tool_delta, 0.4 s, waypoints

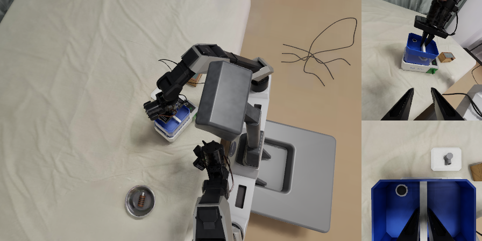R -39 883 294, -2 100 1, 65 0 76, 10. L 82 837 148, -23 75 62, 63 -37 68, 30. Camera 1051, 0 96 29, 100 0 0

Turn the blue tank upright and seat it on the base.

R500500510500499501490 L500500500500500500499
